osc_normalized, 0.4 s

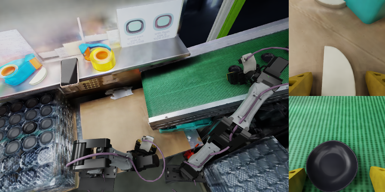R 436 -479 319, 81 8 -58, 26 -94 24, 78. L 148 -29 7, 75 -24 -62, -33 -95 -2, 65. Camera -90 -33 927, 52 3 -85, 3 -100 -2

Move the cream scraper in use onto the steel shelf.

[-0.002, -0.002, -0.004, 0.000, 0.000, 0.000, -0.65, 0.000, 0.000, 0.000, 0.000, 0.000, 0.000, -0.35]
